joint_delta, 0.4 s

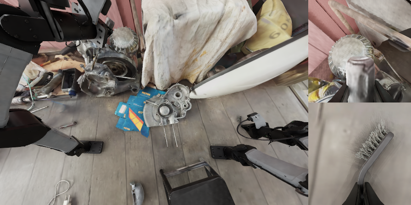R joints -57 75 30 -37 -20 -79, 156 -573 20, 35 7 -93, 39 -92 8, 6. L joints -31 111 133 -53 -15 20, 469 203 400, 85 -21 -49, -44 -80 -42, 26. Camera 92 3 612, 34 3 -94, 3 -100 -2

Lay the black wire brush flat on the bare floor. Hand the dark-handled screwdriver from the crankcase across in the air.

R498503503504488500494 L500500502500500500474
